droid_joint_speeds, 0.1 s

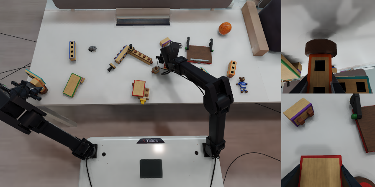R joints 27 121 90 -22 28 33, 510 -136 57, 66 -18 -73, -26 -96 0, 63. L joints 56 118 90 -53 41 -93, 327 594 73, 59 -24 -77, 51 85 12, 31. Camera -42 57 907, 36 -1 -93, -1 -100 1

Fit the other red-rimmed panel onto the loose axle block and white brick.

[0.07, -0.32, -0.48, 0.36, -0.31, -0.49, 0.75, -0.11, -0.02, 0.08, 0.01, -0.32, 0.44, 1.00]
